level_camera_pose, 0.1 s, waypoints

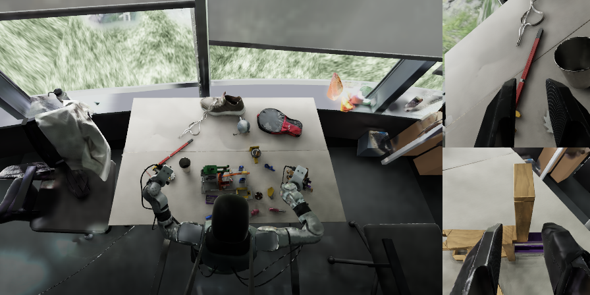R 424 1035 375, 68 47 57, 73 -32 -61, 33. L -233 1000 413, 21 43 88, 78 47 -42, 24. Camera 1154, 2 89 46, 100 -2 0
R606759344568547557573468439033 L442750353521543588578547458024

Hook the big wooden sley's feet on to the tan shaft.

R608759345568546557573467440033 L442750353521543588577548458024
